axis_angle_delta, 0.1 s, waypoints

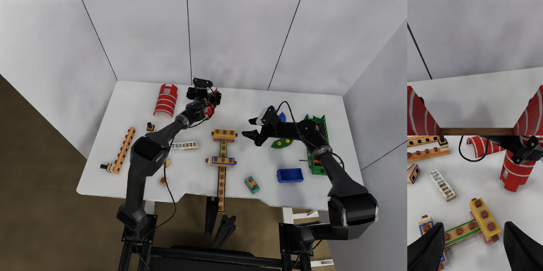R 337 -89 217, 35 74 -57, 90 -43 0, 54. L 556 83 146, 86 -13 -50, -16 -99 -1, 94. Camera -149 49 993, 49 3 -87, 7 -100 1

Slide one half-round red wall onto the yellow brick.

right position: 0.0 0.0 0.0; rotation: -0.94 -0.03 0.35 0.3; gripper: 5.5
left position: -0.6 1.7 5.1; rotation: 0.70 0.71 0.07 4.6; gripper: 5.3
